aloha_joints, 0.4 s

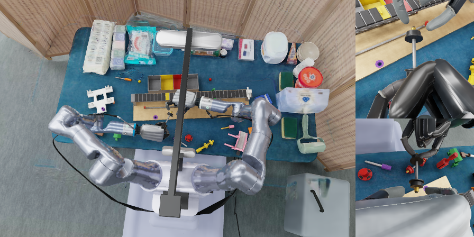R joints 69 -89 -1 -69 -113 58 32, 315 46 140, -50 44 -74, 29 90 34, 37, tips -13 97 122, -23 133 135, -28 81 85, -45 82 78, -63 85 73. L joints -39 -77 3 -83 146 68 51, 235 86 113, 49 -36 -79, -40 -90 16, 8, tips -7 95 111, 14 111 143, 16 84 79, 34 89 74, 51 87 66. Camera -70 -10 1304, 29 3 -96, 9 -100 0
[-0.673, -1.339, 0.047, -1.454, 2.552, 1.194, 0.882, 0.07, -0.007, 0.095, 0.111, 0.014, 0.111, 0.143, 0.016, 0.084, 0.079, 0.034, 0.089, 0.074, 0.051, 0.087, 0.066, 1.198, -1.551, -0.016, -1.207, -1.967, 1.012, 0.556, 0.35, -0.013, 0.097, 0.122, -0.023, 0.133, 0.135, -0.028, 0.081, 0.085, -0.045, 0.082, 0.078, -0.063, 0.085, 0.073]

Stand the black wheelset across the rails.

[-0.605, -1.271, 0.030, -1.616, 2.451, 0.990, 0.974, 0.00, -0.006, 0.095, 0.112, 0.014, 0.111, 0.143, 0.016, 0.084, 0.079, 0.034, 0.089, 0.074, 0.051, 0.087, 0.066, 1.025, -1.379, -0.009, -1.456, -1.891, 0.997, 0.352, 0.42, -0.012, 0.097, 0.121, -0.023, 0.132, 0.135, -0.028, 0.081, 0.085, -0.045, 0.082, 0.078, -0.063, 0.085, 0.073]
